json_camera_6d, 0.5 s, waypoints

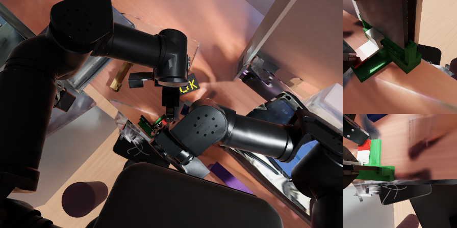R -30 71 755, -18 1 98, -72 68 -14, 7. L -4 15 830, -2 79 62, 2 -62 79, 0. Camera 853, 0 -20 -98
{"right": {"position": [-0.030, 0.071, 0.755], "rotation": [0.667, 0.736, 0.115, -0.723, 0.677, -0.135], "gripper": 0.007}, "left": {"position": [-0.004, 0.015, 0.830], "rotation": [-1.000, -0.027, 0.002, 0.019, -0.618, 0.786], "gripper": 0.000}}

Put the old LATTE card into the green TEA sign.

{"right": {"position": [-0.032, 0.078, 0.778], "rotation": [0.667, 0.737, 0.113, -0.724, 0.676, -0.134], "gripper": 0.000}, "left": {"position": [-0.003, 0.015, 0.830], "rotation": [-1.000, -0.026, 0.002, 0.018, -0.620, 0.785], "gripper": 0.000}}
